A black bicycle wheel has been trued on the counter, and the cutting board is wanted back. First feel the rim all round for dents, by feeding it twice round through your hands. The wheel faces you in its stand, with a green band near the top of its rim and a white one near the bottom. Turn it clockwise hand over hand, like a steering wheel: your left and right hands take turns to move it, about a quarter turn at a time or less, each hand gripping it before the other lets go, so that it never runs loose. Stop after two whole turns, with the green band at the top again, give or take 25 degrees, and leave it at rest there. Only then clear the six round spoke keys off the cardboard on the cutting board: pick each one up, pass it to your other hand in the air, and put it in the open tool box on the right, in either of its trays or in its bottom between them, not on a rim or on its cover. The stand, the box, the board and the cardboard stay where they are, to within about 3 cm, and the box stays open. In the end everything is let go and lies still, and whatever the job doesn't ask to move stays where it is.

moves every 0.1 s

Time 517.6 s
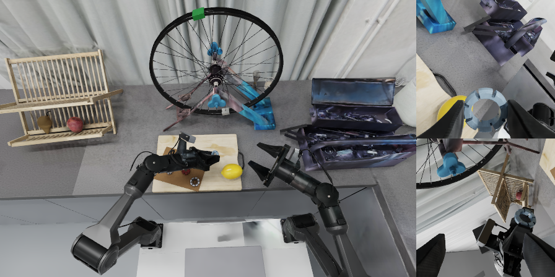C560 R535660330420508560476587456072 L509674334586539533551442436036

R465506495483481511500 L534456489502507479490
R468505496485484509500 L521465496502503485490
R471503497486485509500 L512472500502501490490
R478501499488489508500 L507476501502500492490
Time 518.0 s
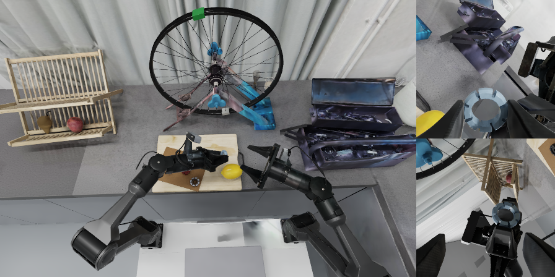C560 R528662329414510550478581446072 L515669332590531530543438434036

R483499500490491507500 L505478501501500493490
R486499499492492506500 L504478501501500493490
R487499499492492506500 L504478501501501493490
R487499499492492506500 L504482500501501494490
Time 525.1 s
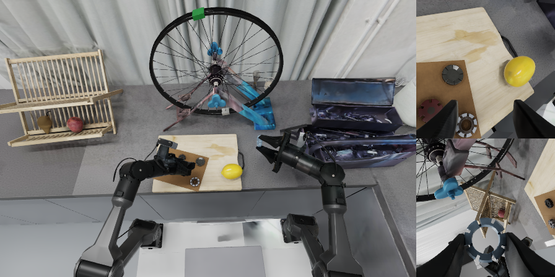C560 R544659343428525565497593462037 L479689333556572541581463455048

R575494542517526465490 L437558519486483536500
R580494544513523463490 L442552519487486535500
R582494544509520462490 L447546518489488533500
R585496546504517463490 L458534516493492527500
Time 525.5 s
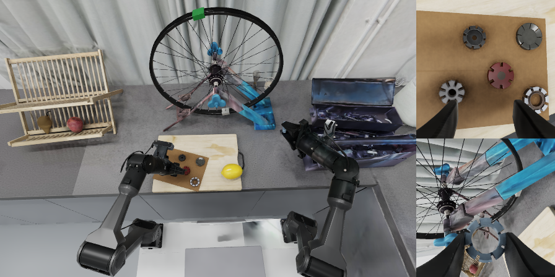C560 R568655355457535583530593477037 L462707335522593530595487471048

R587497546502515463490 L465525514496494522500
R588498545499512463490 L476514511499496515500
R589498544498510463490 L484507509501498510500
R592502541496508463490 L489503508502499506500
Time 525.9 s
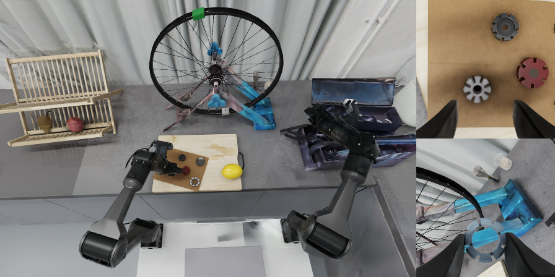C560 R593656370479549585561574472037 L457711336510596526597496474048

R592504537495507463490 L490502507502499505500
R592508533494505464490 L490502507502499505500
R592512529492504465490 L490502507502499505500
R592516524491503466490 L491501507502499505500
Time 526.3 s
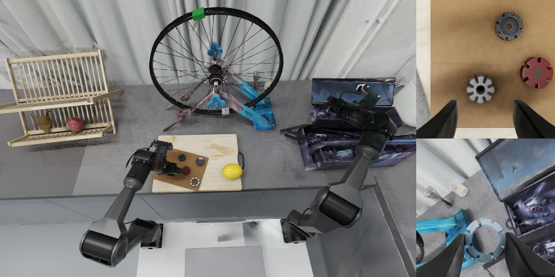C560 R619662381498561579582546467037 L456711337508596525597498474048

R591519520490503467490 L494500506502499503500
R589522516489502468490 L497499504
R589521513488502469490 L499499503
R588519511489501469490
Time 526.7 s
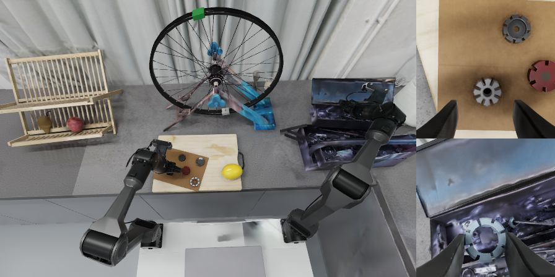C560 R644676388512573568593516466037 L454711338506596527597501475048

R586516510489500469490
R578510508491499471490
R571503507493499472490
R558493504497499476490
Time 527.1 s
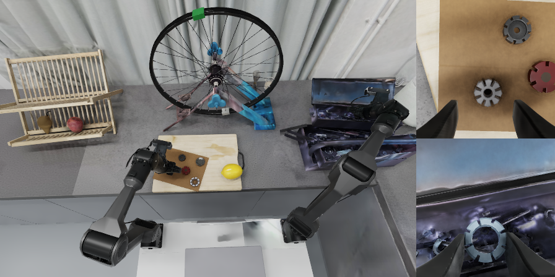C560 R665690393522579557596493472037 L454711338506596527597501475048

R547485502499500478490
R533475500502502482490
R523469498504503484490
R517465498506503486490
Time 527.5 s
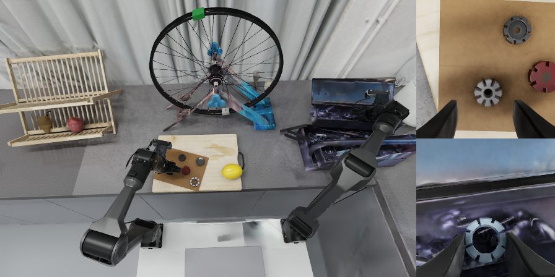C560 R671695394525580554596486475037 L454711338506596527597501475048

R515463498507503487490
R515463497507503487490
R515463497507504487490
R513467498506503488490
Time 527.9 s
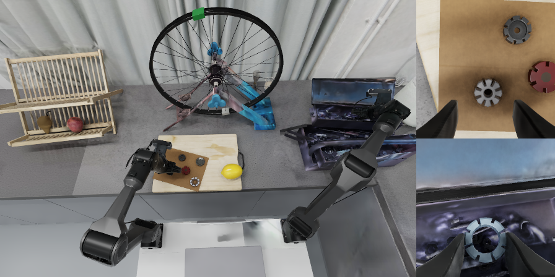C560 R673691394530577556595481474037 L454711338506596527597501475048

R509474498505503492490
R505485499503502496490
R503494500
R502499501
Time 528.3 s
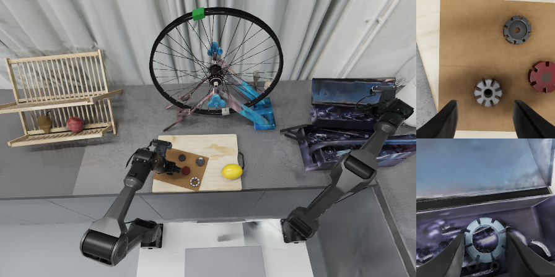C560 R674686393535574558593477472037 L454711338506596527597501475048

hold
hold
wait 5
R502505503501498500490 L501506500497501501500
R503508505503496501490 L502513499493501503500
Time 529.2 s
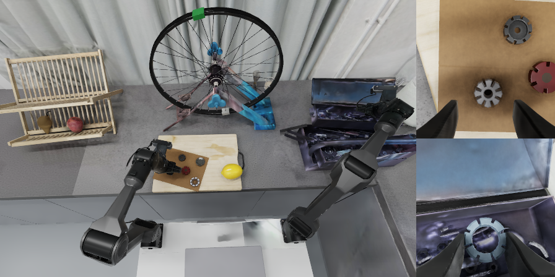C560 R675685394536573559593477472037 L454712338506597525597501475048

R504516507500496503490 L502519499491501503500
R503525508497496505490 L503523499489500504500
R501527508494497506490 L502521499492500503500
R498525506493498506490 L502517499495500502500
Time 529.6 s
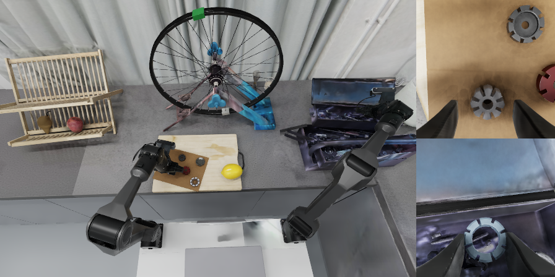C560 R678692396532575558594479475037 L455719339503599516597501475048

R496521504493498506490 L501514498
R495518503494499505490 L500514496
R494512501495499504490 L499511495
R493507500497499503490 L499507495
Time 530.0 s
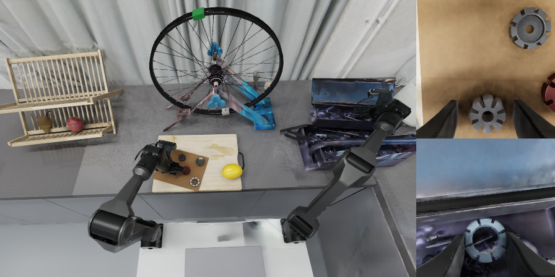C560 R678697397530578554595481476037 L455722340503599516597501475048

R493504500498498502490 L499504494
R493502500498498502490 L499504493
R493502500498498502490 L499504493
R493502499498498502490 L499503494
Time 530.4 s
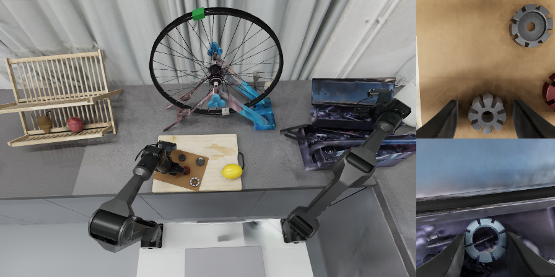C560 R678697397529579554595481476037 L455722339503599516597502474048

R494502500 L499502496
R495501500 L499501496
R497500500 L499501496
L499501496
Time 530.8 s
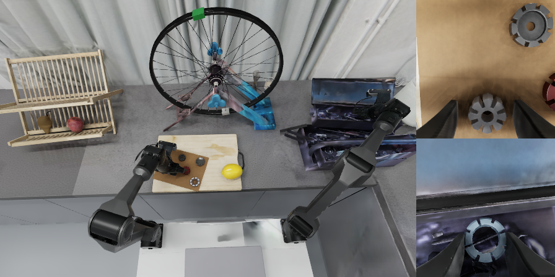C560 R677697397528580553596482477037 L455722339502599516597502474048

L500501497
L500501497
L500501498
hold
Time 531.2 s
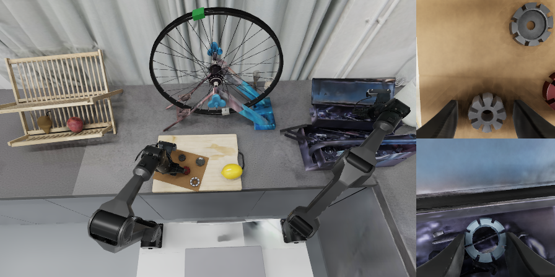C560 R677697397528580553596482478037 L455722339502599516597502475048

R500499500500500500529 L500501499499500500460
R500499500500500500529 L500501499499500500460
R500499500501500500524 L499500500499500500468
R500501500500501500505 L499500500499500500469
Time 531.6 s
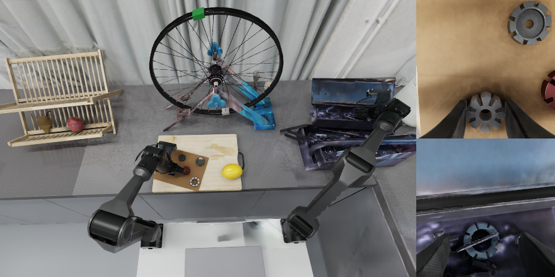C560 R677697397528580553596482478064 L455722339502599516597502474032

L499500500499500500469
L499500500500500500469
hold
R499493498502501499500
R498484496504500498500
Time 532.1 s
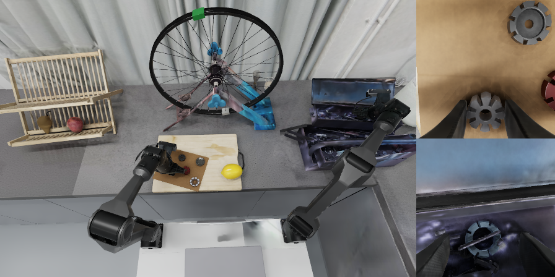C560 R676697397528580553596482477064 L455722339502599516597502474032

R497469494508500496500 L500495500502500499490
R496458492511500494500 L500489499504500498490
R481454489514503500500 L500481498507500497490
R466454487516504506500 L503473500512500495490
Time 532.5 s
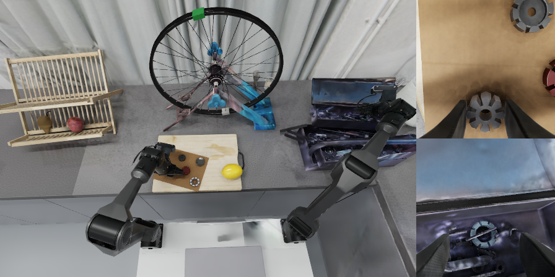C560 R671683393530573561595483474064 L454720337503599516597502475032

R447457487518506514500 L513462502517501488490
R436459488519507519500 L522454501519503483490
R430462490520506522500 L540449500520507474490
R427464492520505524500 L553445500521509468490
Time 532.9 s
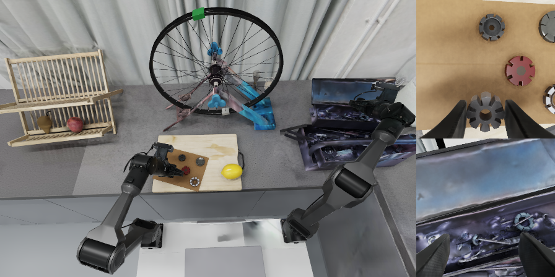C560 R650667386522565573594507466064 L462708334521593531595489470032

R427468491520504526500 L564441501521512464490
R427471490520504528500 L568438503521512462490
R427477487519503530500 L569436503519513462490
R428483485518503533500 L570434502517513462490
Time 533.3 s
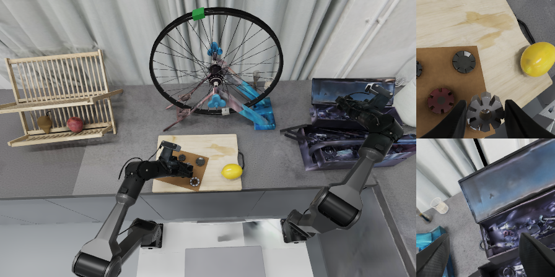C560 R623654378509552585586539467064 L483694333557573537579463452032

R429491481516502537500 L570431501514512462490
R430496479515502540500 L569430501512511462490
R431503476513501542500 L563432502508509465490
R433508474511500544500 L558434503506507467490
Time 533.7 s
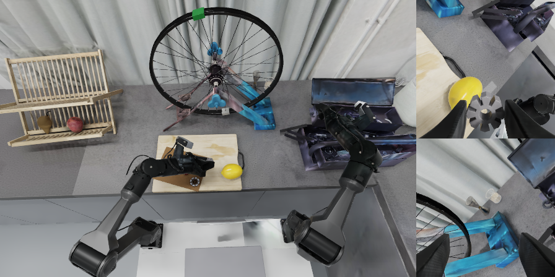C560 R597650364494537593563573475064 L505678331583546531554445436032

R435513472509497545500 L545442504504504473490
R437515471508494546500 L535450504503502478490
R437516471505490547500 L520462505502499484490
R437515472503485548500 L511470505501498488490
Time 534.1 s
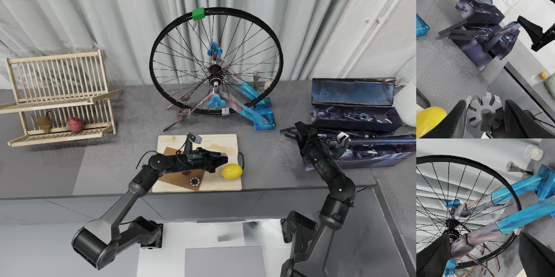C560 R572652347474518595527596489064 L515670331591532527542439433032

R438513473497479548500 L505475505501497491490
R440513475492475548500 L504476504501498492490
R443513478485470545500 L503476504502498492490
R444513480479467541500 L503476503502498492490
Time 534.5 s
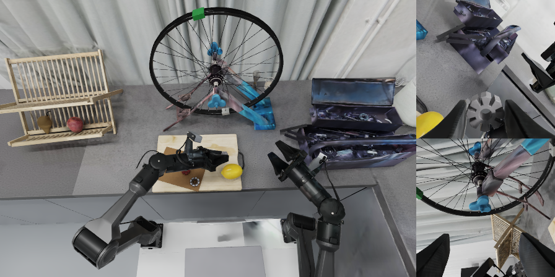C560 R550655332444502583485598487064 L516668332591529528540438433032

R447513490473466533500 L502481502501498494490
R444514496469465526500 L501487501500499496490
R447515510468469517500 L500493500
R449517519470473510500 L500497499
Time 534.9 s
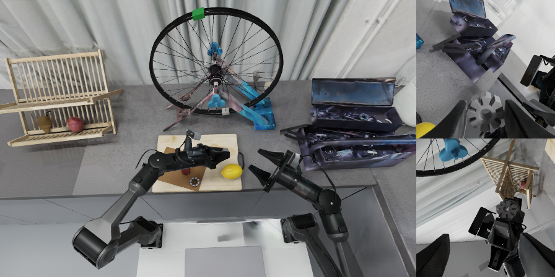C560 R533658325417503556473585456064 L517664333592525530539437433032

R454514523476479504500
R459512522480482501500
R462512521483485500500
R463513520485486500500
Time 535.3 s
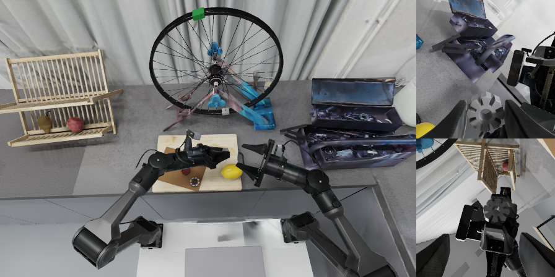C560 R522659329410511542481578440064 L517664333592525530539437433032

R464514517487487500500
R465513516488488499500
R474511513490490500500
R482511510492493500500
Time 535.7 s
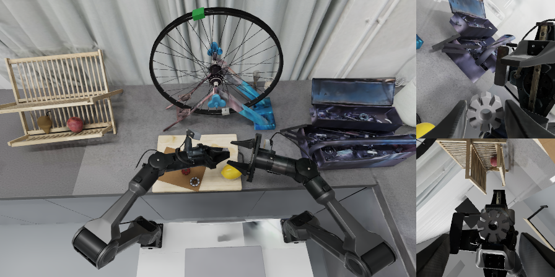C560 R515661332407515535487574434064 L517664333592525530539437433032

R487510507493494501500
R488509505493494501500
R488509506493494501500
R488509505493494501500
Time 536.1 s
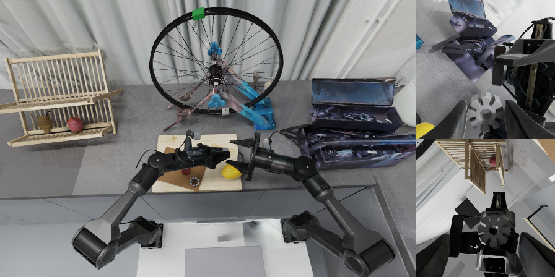C560 R514662333407516533488572432064 L517664333592525530539437433032

R490509504494495501500
R493506502496496501500
R496503500
R498501499
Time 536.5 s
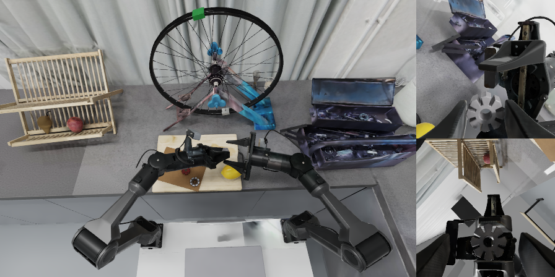C560 R512664333406517529490569429064 L517664333592525530539437433032

hold
hold
hold
hold
R500500501500501500460
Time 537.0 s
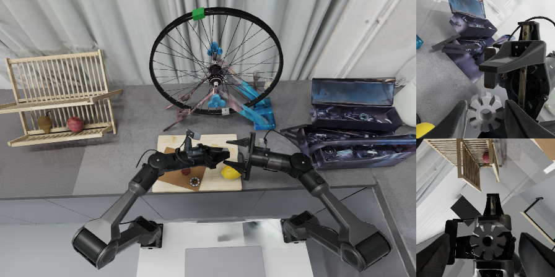C560 R512664333406517529490569429057 L517664333592525530539437433032

R500500501500501500460
R500500501500500500460
R500500501500501500468
R500500501500501500468
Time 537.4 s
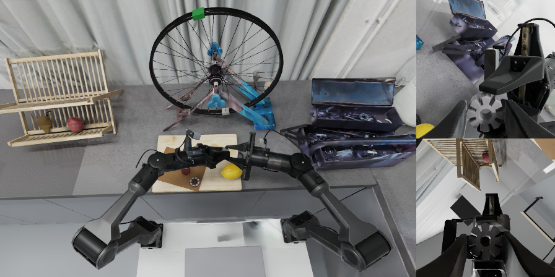C560 R512664333406517529491569428032 L517664333592525530539437433032

R500500501500501500468
hold
hold
hold
hold
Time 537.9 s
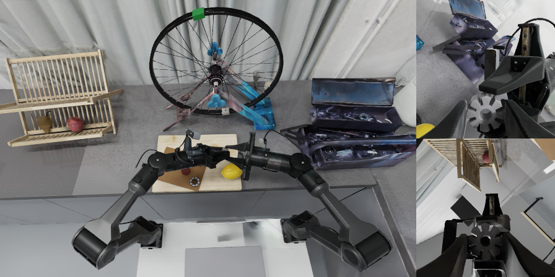C560 R512664333406517529490569428032 L516664333592525530539437433032

L500501500500500500514
L501501500500500500513
L501501499500500500511
L501500499
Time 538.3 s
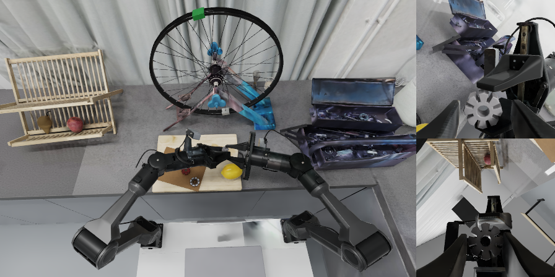C560 R512664334406517530489569429032 L517664333592525530539437433044

R500500498 L500501499
hold
L497500499
L493499498
R505500497 L488498498
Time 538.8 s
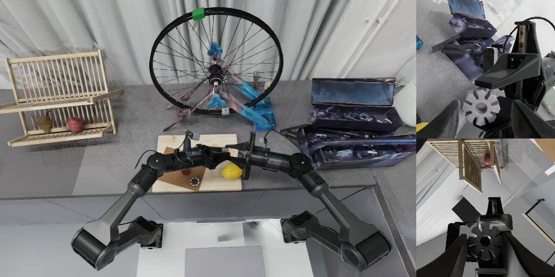C560 R512664334406517530489569429032 L516663332592524530539437432044

R509499495 L485498497
R516498494501499499490 L477504499499498504500
R521499493502500498490 L470511501499496509500
R531499497507505494490 L465528511497493518500
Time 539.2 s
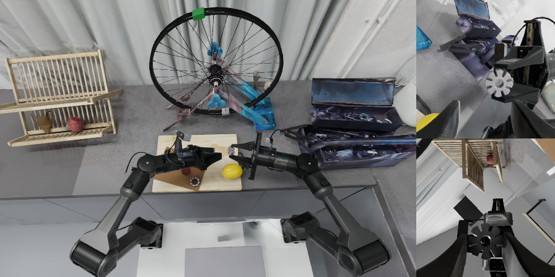C560 R518662333406516532489571431032 L508664332590529532543439434044

R539499503512509491490 L463543520495490524500
R548499514518517485490 L461553528492488530500
R554499522523522480490 L458554532491487532500
R561497530525525474490 L456556535490487534500
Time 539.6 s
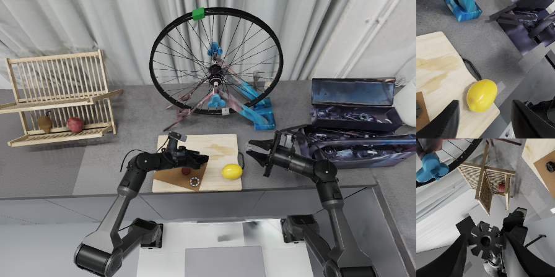C560 R535660338417521552489586450032 L494680337573559536567451444044

R567494535525527470490 L455558537489487536500
R573493538522527465490 L454558537490488537500
R578493540518527462490 L453557537490489538500
R583492543513524461490 L457550534493491535500
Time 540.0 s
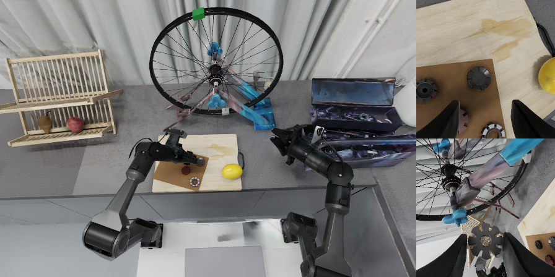C560 R557656349444529578514596474032 L479700345540587530587474458044

R585491543509521461490 L460544532495492533500
R589494546505518461490 L467533527498495527500
R590495546502515461490 L473525523499496522500
R592496544499512461490 L481513516501498515500
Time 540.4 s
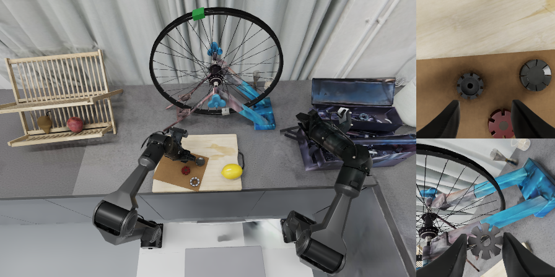C560 R582653363471542586549584476032 L470711351515596523593494464044

R593497543498510460490 L487505512503499509500
R595503540495508461490 L490501509504500506500
R594505536494506460490 L491500509504500505500
R594511533492504461490 L491500509504500505500
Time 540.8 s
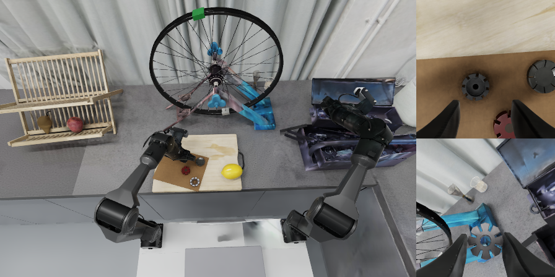C560 R609656377492556583576557469032 L469712351513597523593496465044

R593516529490502461490 L491500509504500505500
R591522525488501463490 L493499508504500504500
R589525522486500463490 L496499506503500502500
R586526518485498465490 L498499504
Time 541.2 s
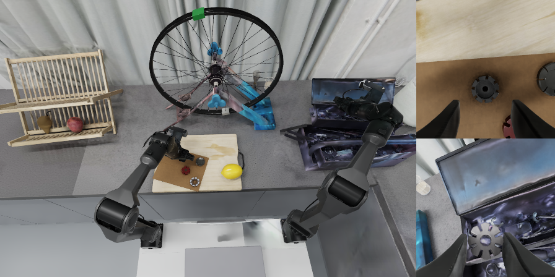C560 R635669387508570571592522468032 L467712353509596525593501464044

R584525516485497465490 L500499502
R576519512488496468490
R568513509490496470490
R556501506494497474490
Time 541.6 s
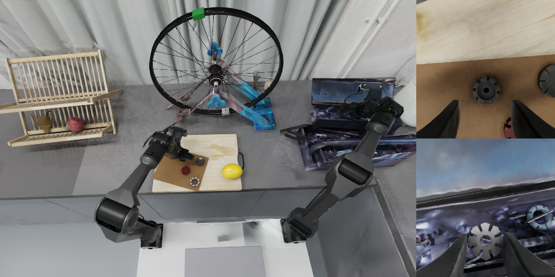C560 R655686393519579558597495476032 L467712353509596526593501464044

R547491504497499477490
R533479501501501481490
R523471498504502484490
R517467497506502486490
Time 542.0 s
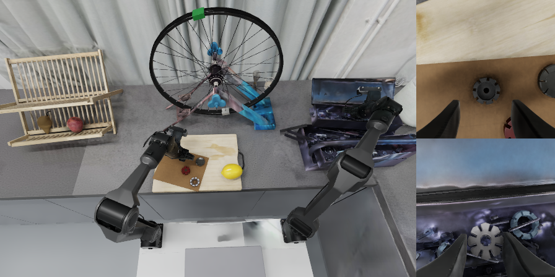C560 R661691395522581555597487480032 L467712353509596526593501464044

R515465497506503487490
R515465497506503487490
R514465497507503487490
R512470497506503489490
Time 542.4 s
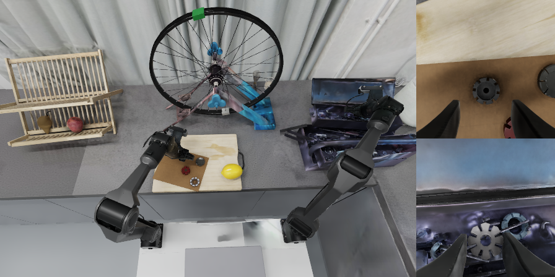C560 R663687395527578556596481479032 L467712353509596526593501464044

R508476499506502492490
R505487499503502496490
R503497500
hold
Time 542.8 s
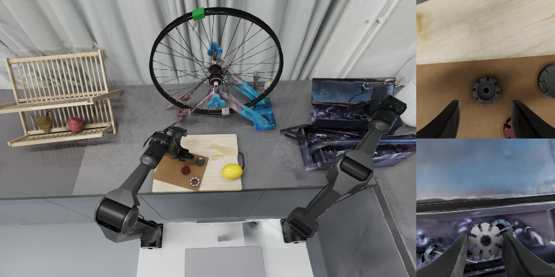C560 R664682394532575558595477477032 L467712353509596526593501464044

hold
hold
hold
hold
R499505502501499501490 L500506500496500502500
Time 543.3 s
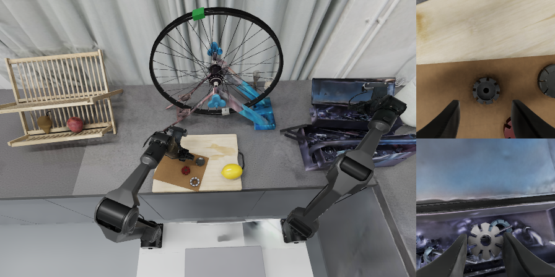C560 R665683395532574558595477477032 L467712353509596526593501464044

R499508503501498503490 L501512501493500503500
R498512505502497504490 L500520500490500504500
R497515507502496506490 L500524498489500505500
R498524509499496507490 L499521498491500504500
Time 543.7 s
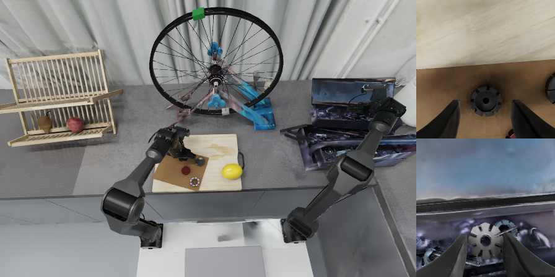C560 R664686395529575560596481478032 L468718354506598518593501464044

R499530510496497507490 L499517498494500503500
R500531509494497506490 L498513497496500502500
R499527507493498506490 L499512498
R497521506493498505490 L498508497
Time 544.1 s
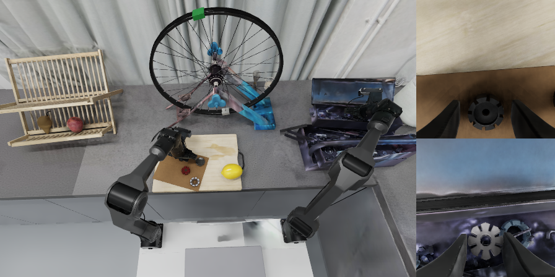C560 R666695398524579556597485480032 L468722355504599515593501464044

R495518505493498504490 L498506495
R494511503495498503490 L497504494
R494506501497499503490 L497503494
R494502500498499502490 L497503494
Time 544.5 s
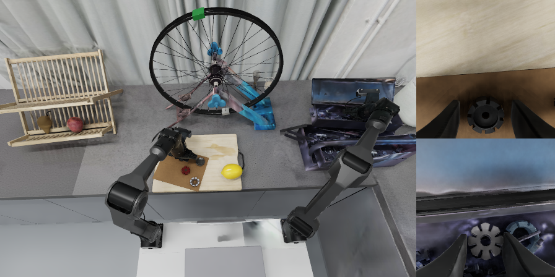C560 R666699399523582553597486480032 L469722355505599515593501464044

R494501500 L497504494
R494501500 L497503494
R494501500498498502490 L497503495
R495501500 L497503495
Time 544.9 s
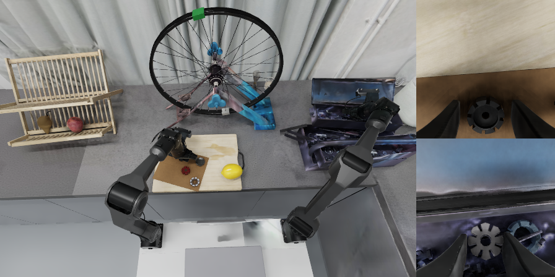C560 R665699399522582552597486481032 L469722355505599515593501464044

R496501500 L497503495
R497501500 L497502495
L498502496
L498502497
L498502497
L498502497
